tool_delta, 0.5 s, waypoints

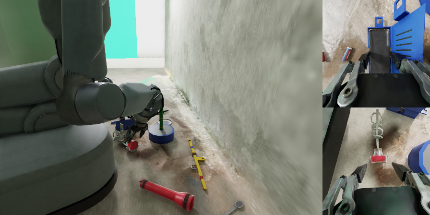R -139 480 776, -31 90 30, 69 0 72, 74. L -244 524 1055, 32 94 13, 35 1 -94, 57. Camera 558, 0 36 93, 100 0 0

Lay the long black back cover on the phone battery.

R499500500499499499501 L501500500500500500515
